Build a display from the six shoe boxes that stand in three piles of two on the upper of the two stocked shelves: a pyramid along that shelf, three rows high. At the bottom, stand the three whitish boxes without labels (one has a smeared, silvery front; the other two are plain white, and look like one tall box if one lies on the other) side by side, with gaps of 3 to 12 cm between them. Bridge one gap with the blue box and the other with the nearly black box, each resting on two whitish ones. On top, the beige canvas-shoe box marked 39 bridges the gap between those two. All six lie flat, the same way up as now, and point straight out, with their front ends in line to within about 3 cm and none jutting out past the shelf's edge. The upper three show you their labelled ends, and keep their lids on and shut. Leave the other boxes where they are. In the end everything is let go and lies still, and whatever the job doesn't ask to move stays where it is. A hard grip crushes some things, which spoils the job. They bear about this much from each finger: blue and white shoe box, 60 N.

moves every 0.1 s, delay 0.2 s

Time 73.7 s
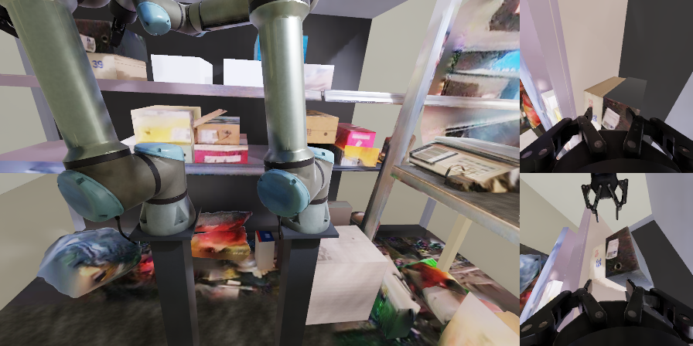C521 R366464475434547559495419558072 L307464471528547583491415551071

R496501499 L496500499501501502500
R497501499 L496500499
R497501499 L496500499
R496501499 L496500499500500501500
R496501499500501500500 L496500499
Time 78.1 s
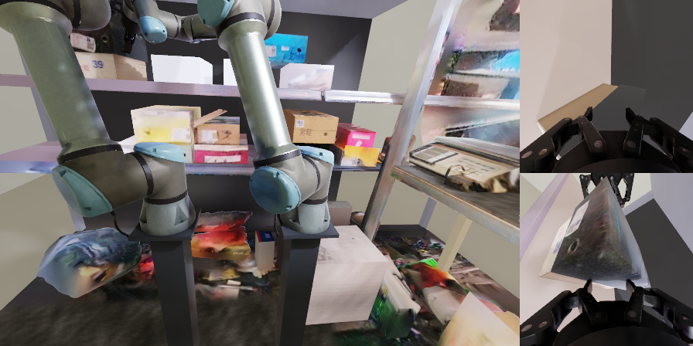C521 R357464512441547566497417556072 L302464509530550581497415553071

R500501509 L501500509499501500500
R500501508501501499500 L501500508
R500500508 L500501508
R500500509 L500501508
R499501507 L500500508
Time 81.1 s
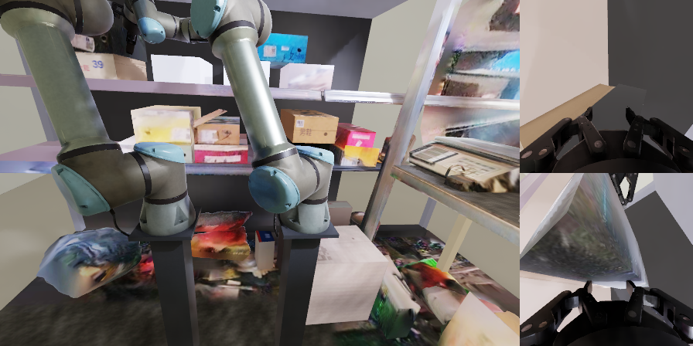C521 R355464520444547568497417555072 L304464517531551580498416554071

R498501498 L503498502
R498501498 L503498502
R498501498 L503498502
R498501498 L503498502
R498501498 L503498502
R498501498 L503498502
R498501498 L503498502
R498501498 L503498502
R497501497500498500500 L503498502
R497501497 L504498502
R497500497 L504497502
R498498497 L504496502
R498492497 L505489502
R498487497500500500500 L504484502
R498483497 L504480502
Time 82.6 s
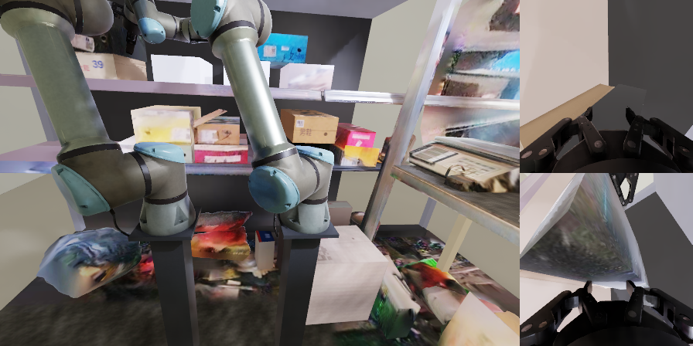C521 R355464520443547567496417555072 L304464517531551580498416554071

R498490497 L504487503
R498495497 L504493502
R497501497 L504498502
R497501497 L504498502
R497500497 L504497502
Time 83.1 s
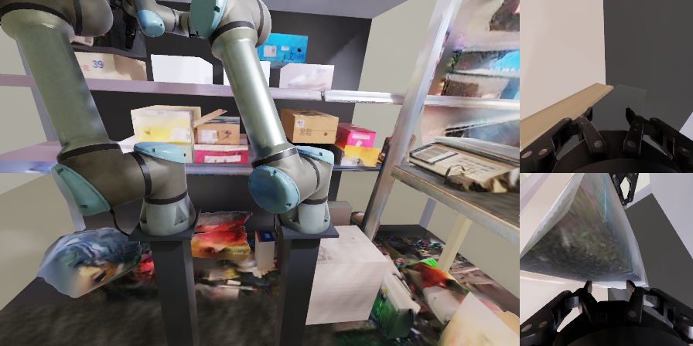C521 R355459520444547568496417555072 L304459517531551580498416554071

R497500497 L504497502
R497500497 L504497502
R497501497 L504497502
R497501497 L504497502
R497501497 L504497502
R497501497 L504497502
R497501497 L504497502
R497501497 L504497502
R497501497 L504497502
R503500498500500499500 L509497503
R509500499 L515496503
R515499499 L521495504
R516497499 L522494503
R515497499 L521494503
R515497499500500500500 L521494503
R515497499 L521494504
R514497499 L520495503
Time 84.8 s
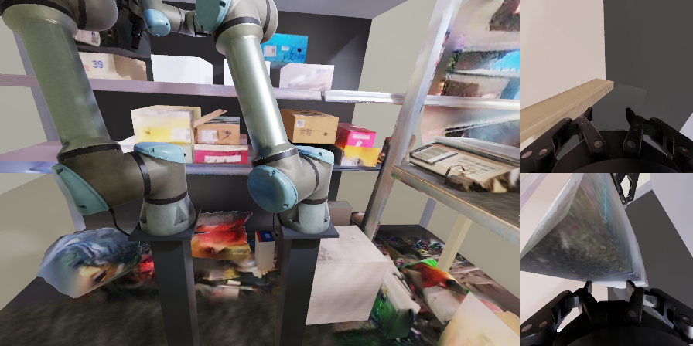C521 R362459521445548568496417555072 L310459518531551580498416555071

R514497500500500499500 L520495503
R514497499 L521495503
R515497499 L522495503
R515498499 L522494503
R515497499500500500500 L521494503501501499500
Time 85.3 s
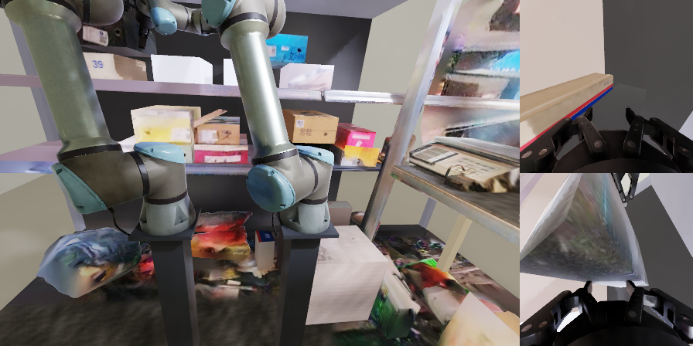C521 R369458522446549569496417555072 L318458519531551580498416555071

R515497499 L521494504
R515497499 L521495503
R514498500 L521495503
R514498499500500499500 L521495502
R514498499 L521495503
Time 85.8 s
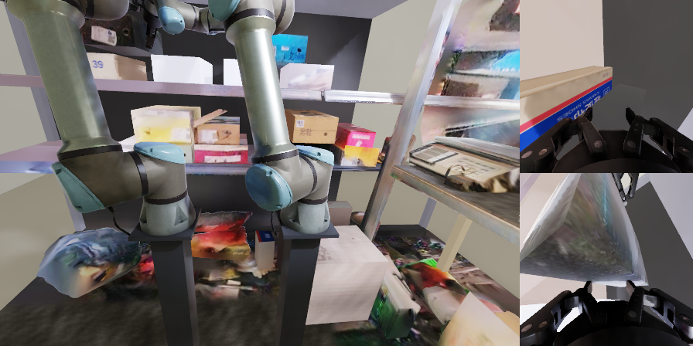C521 R376458523447549570496417555072 L325457520531551580498416554071

R515498499 L522495503
R515498499 L521496503
R515498499 L521496503
R515498499500500500500 L521496503
R515498499 L522496503
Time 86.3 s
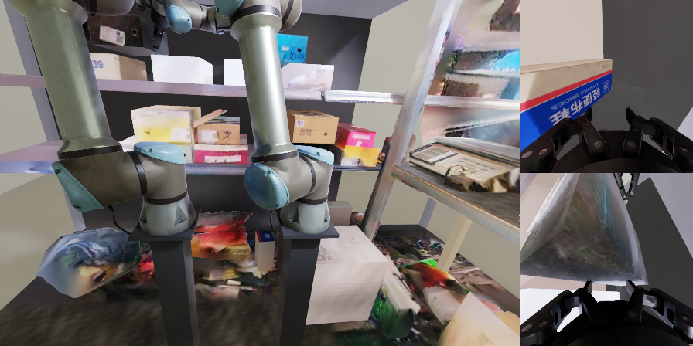C521 R384457524449549570496417555072 L332457520531551580498416554071

R514498499 L521496502
R514498499501500499500 L521496502
R514498499 L520496502500502499500
R515498499 L521496503
R515498499 L522497503
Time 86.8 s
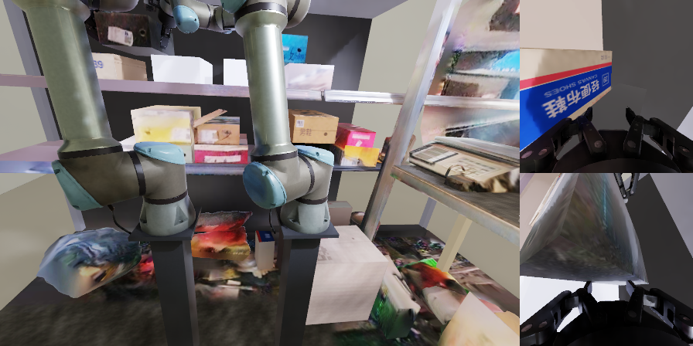C521 R391457525450550571496417555072 L339457521531551580498416554071

R515498499500500500500 L522497503
R515499499 L521497502
R515499499 L521496502
R514499499500499499500 L521496502
R514498500 L521497502
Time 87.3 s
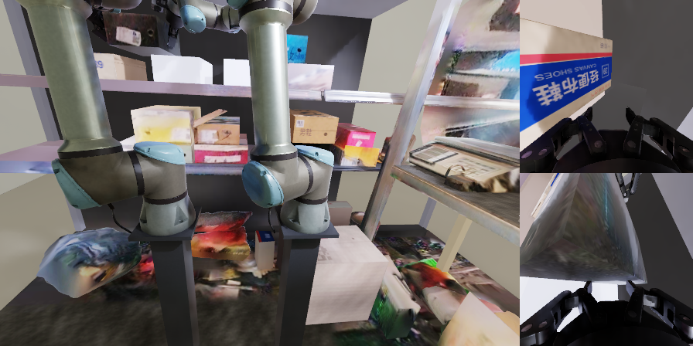C521 R399457526451550572496417555072 L347457522533551580497416555071

R514499499500500499500 L521497503
R515500499 L521497503
R515499499 L521497503
R515499500 L521497502
R514499499500500500500 L521497502
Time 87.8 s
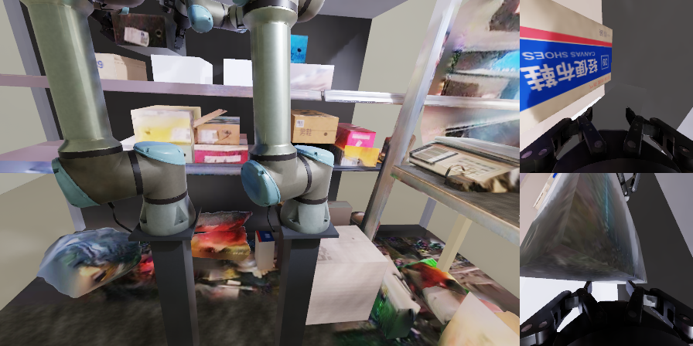C521 R406457527452550572495417555072 L354456523532551580497416555071

R514499499 L521497502501502499500
R514499499 L521497502
R515499500500500499500 L521497502
R515498499 L521497502
R514499499 L521497502
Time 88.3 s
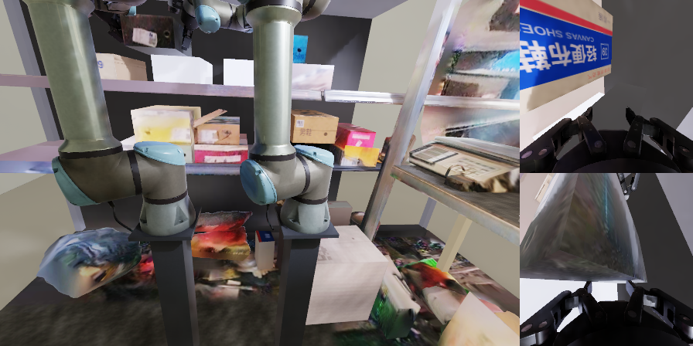C521 R413457528453551573496417555072 L362457524534551579497416554071

R515499499 L521497502
R514499499500500500500 L521497502
R515498499 L521497502
R515498499500500499500 L521497502
R514499499 L521497502
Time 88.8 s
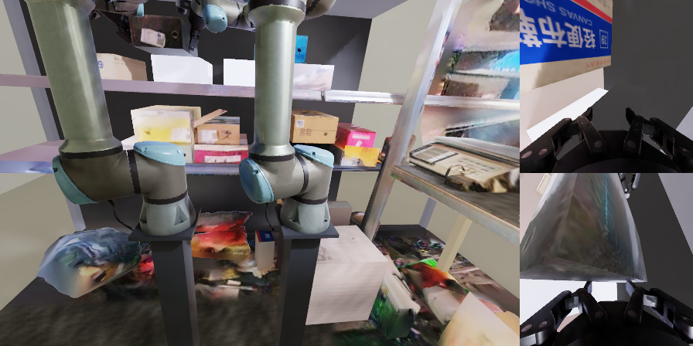C521 R421457528455551573495417555072 L369456525534550580497416554071

R513499499501500499500 L520497501
R514499500 L520497501
R514498500 L521497501
R515498500 L522497502
R514498499500500500500 L521498502500502499500
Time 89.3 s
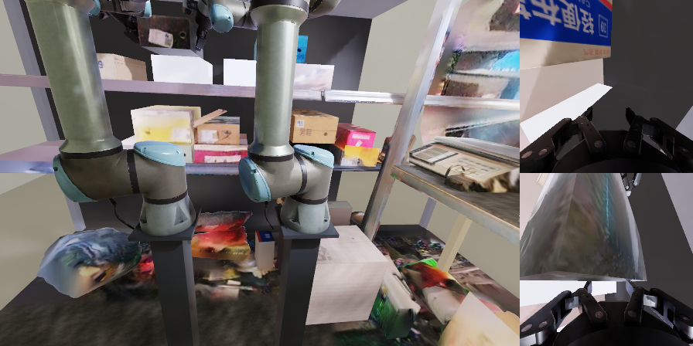C521 R428457529457551574495417555072 L376456525534550580497416554071

R515498499 L521498502
R514498499 L521498502
R514498499500500499500 L521497501
R513498499 L520497501
R513499499 L520498501
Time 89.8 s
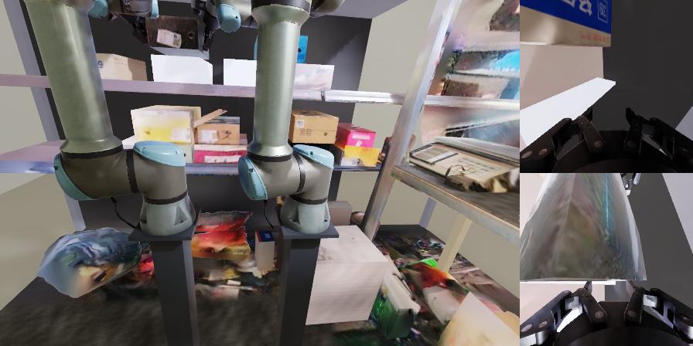C521 R436456530458552574495417555072 L384456526535550579497416555071

R514499499 L521498502
R514499499500500500500 L521498502
R514498499 L521497502
R514498499 L521497501
R514498499500500500500 L521498501
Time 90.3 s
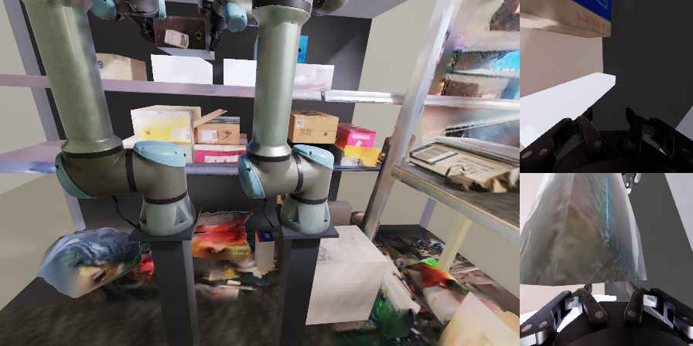C521 R443456531459552575495417555072 L391456527535550579497416555071

R513499499 L520498501501501499500
R513499499 L520498501
R513499499501499500500 L520498501
R514499499 L521498501
R514499500501500499500 L521499502
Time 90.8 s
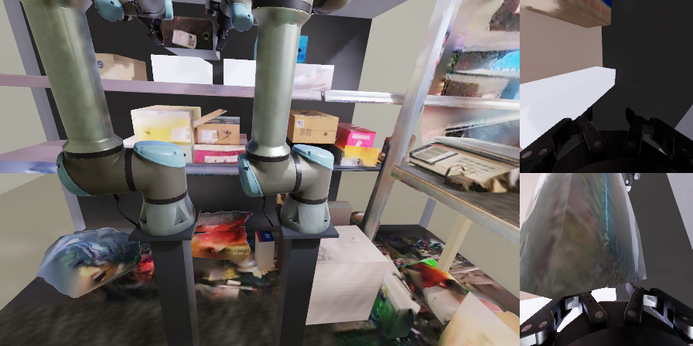C521 R450456532461552576495417555072 L398456528535550579497416554071

R514498500 L521499502
R514499499 L521499501
R514499499 L521499501
R513499499 L520499501
R513499500500500500500 L520499501
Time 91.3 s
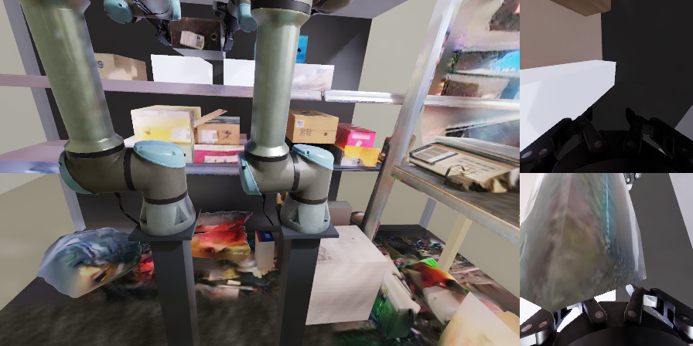C521 R457456533462552576495417555072 L406456528535550579497416554071

R513500499 L519499501500502499500
R512500499 L519500501
R510500499 L517500501
R509500499500499499500 L516500501
R508499499 L514499500
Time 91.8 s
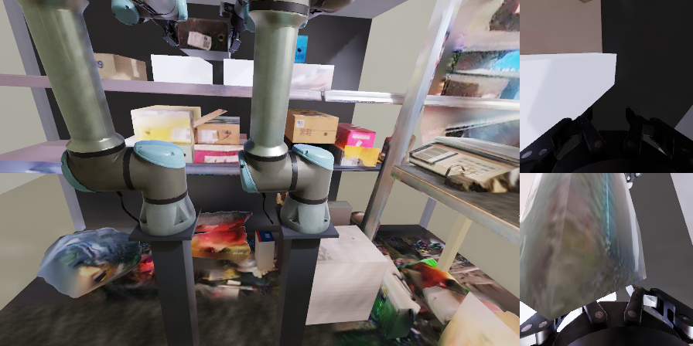C521 R464457534463553576495417555072 L412456529536550579497416554071

R507499498 L513500501
R506499499 L513499500
R505500498 L512500500
R505500498 L511499500
R504499498501500500500 L510499500
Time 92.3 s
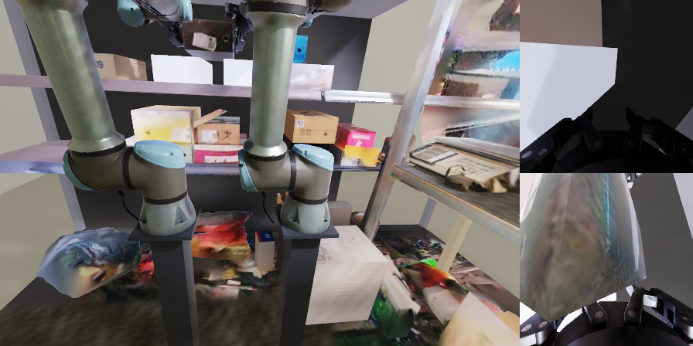C521 R469457534464553576494417555072 L417457530536550579497416554071

R501499498 L508499500
R500500498 L506501499
R499502498 L505502500
R499502498 L505503500
R499502498 L505502500
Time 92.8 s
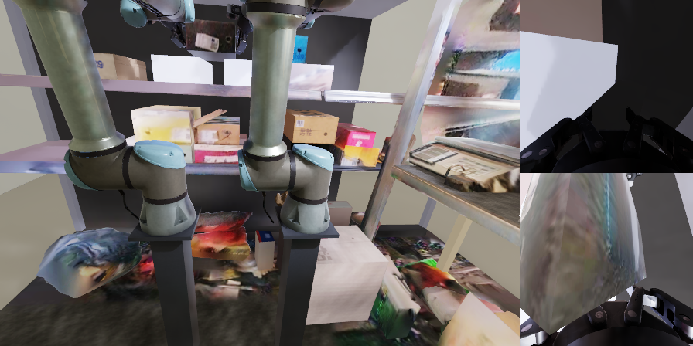C521 R471458535464553577494417555072 L419457530536550579497416554071

R499502498 L505503499
R499501498 L505502499
R499501498 L505501499
R499500498 L505501500
R499501498500500500500 L505501500
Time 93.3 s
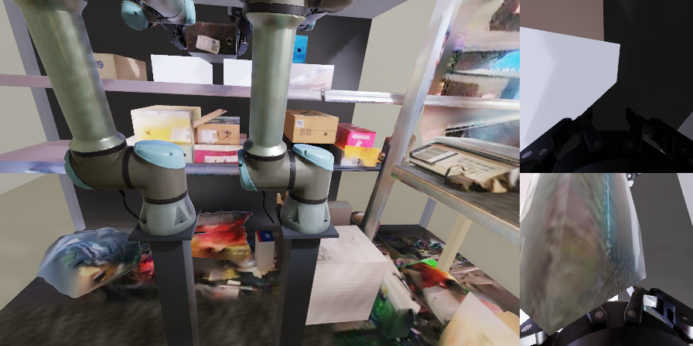C521 R472459535464553577494417555072 L420459530536550579497416554071

R498500498 L504501500
R498500497 L504501499
R497501498 L503501499
R497502498 L503502499
R497501498 L503501500
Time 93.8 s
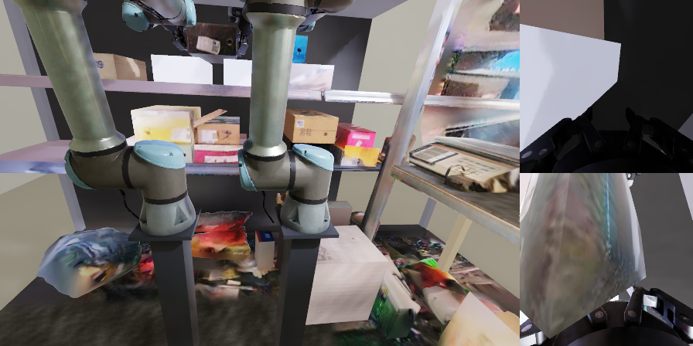C521 R472460535465553577494417555072 L420460530536550579497416554071

R497502498 L503502500
R497502498 L503502500
R497502498 L503503500
R497501498 L503501500
R497499498 L503500500
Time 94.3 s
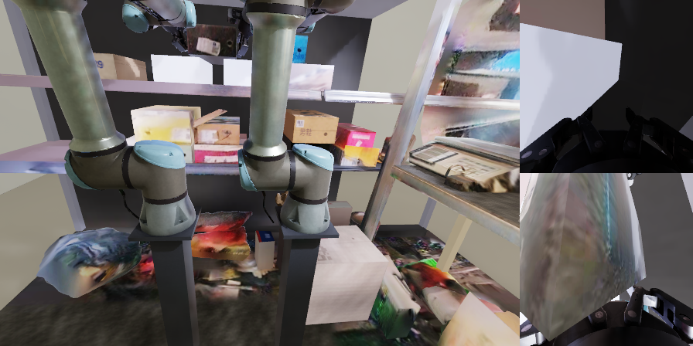C521 R472461535465553577494417555072 L420461530536550579497416554071

R497499497 L503499499
R497499497 L503499499
R497499497 L503499500
R497499498 L503499500
R497499498 L503499500
R497499498 L503499500
R497499498 L503499500
R497499498 L503499499
R497499498 L503499499
R497499498 L503499500
R497499498 L503499500
R497499498 L503499500
R499500498 L502501500
R500502499 L500502500
R505502499500501500500 L496503499500500499500
R509501500 L492502499
R509500494 L493501493
R506501488 L497500488
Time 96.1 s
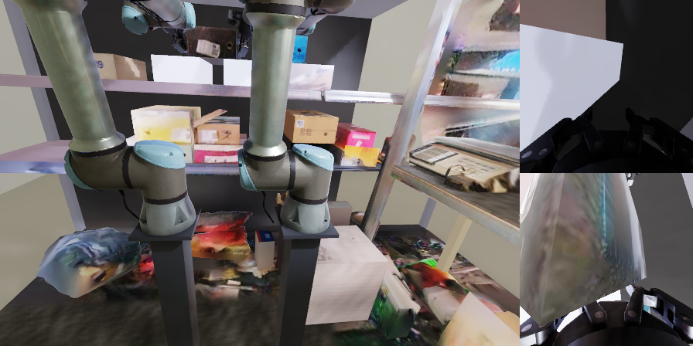C521 R473462535465553577495417555072 L419462530537549579496416554071

R502501482 L501500483
R502500482 L502500483
R502500483 L502500483
R502500483500501500500 L502500483
R502501483 L501500483
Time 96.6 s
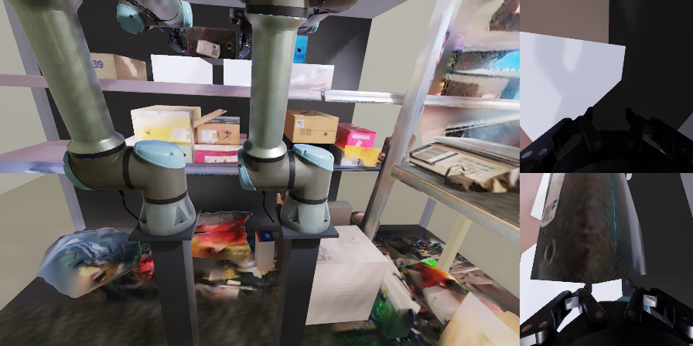C521 R475462529466553577495417555072 L418462524537549579496416554071

R502501483 L501500484
R502500483 L501499484
R502500483 L502500484
R502500483 L502500483
R502501483 L502500483
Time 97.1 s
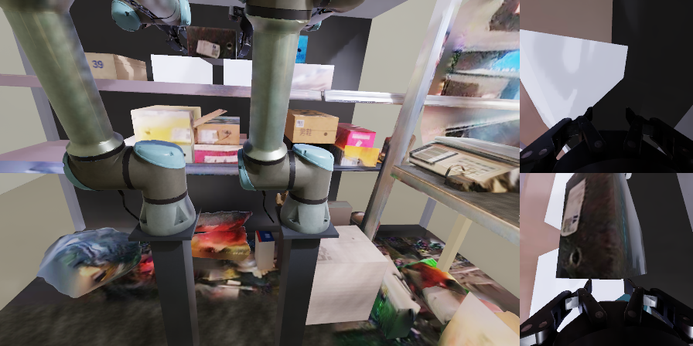C521 R475462522466553578496417555072 L419462517537549579496416554071

R502501483 L501500483
R502501482 L501500483
R502500482500501499500 L501500483
R502500484 L502500484
R501501484 L502500484
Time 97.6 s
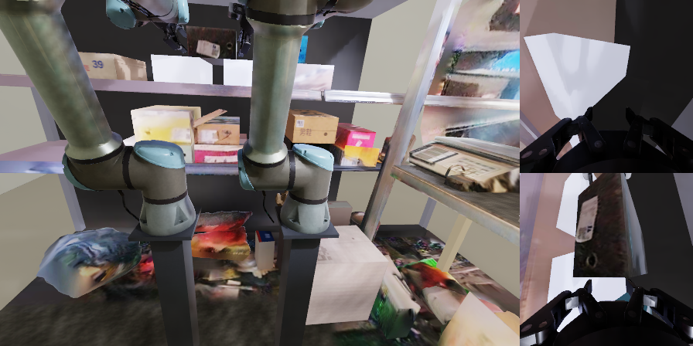C521 R476462515466553578496417555072 L420462510537549579496416554071

R501501484 L501500484
R501501482 L501500483
R502501483 L501500483
R502501482 L502500483
R502501483 L502500483
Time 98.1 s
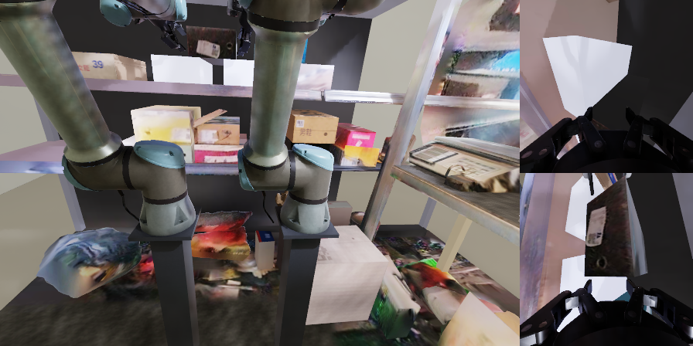C521 R477462508467553578495417555072 L420462503537549579496416554071

R502500483 L502501483
R502501484 L501500483
R502501484 L501500483
R501501484 L501500484
R500501484 L502501484
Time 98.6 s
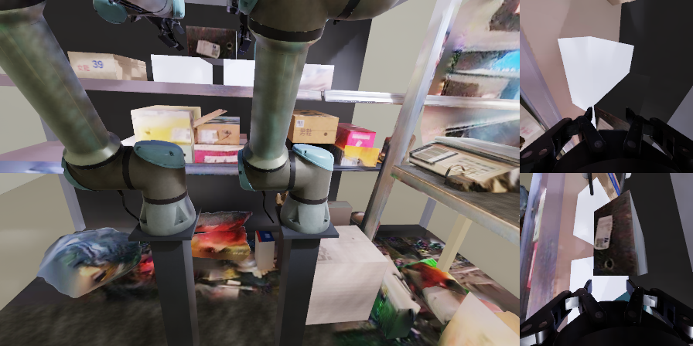C521 R477462500467553578495417555072 L421462495537549579496416554071

R498501484 L502501484
R494503485500499500500 L498502485
R491503486500498500500 L493502487501500500500
R489504488500497500500 L489503488501500501500
R488503491501497500487 L487503491502500502488
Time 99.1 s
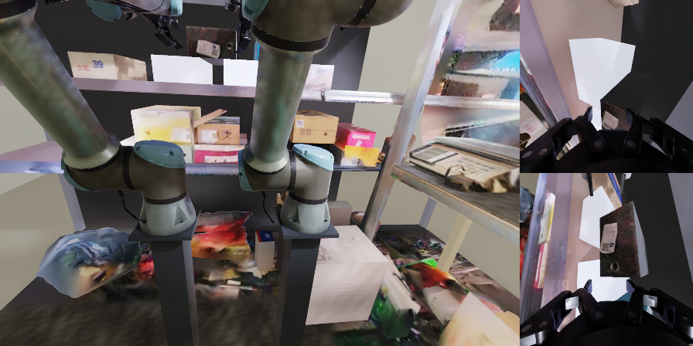C521 R476462494467553578495417555072 L421462488537549579496416554071

R486504495501497500487 L486503494502500502488
R485504497501497500488 L484503497502500502488
R485505498501497500500 L484504498
R485505497501497500500 L484504498501500502500
R485505497501497500500 L484503497501500502500
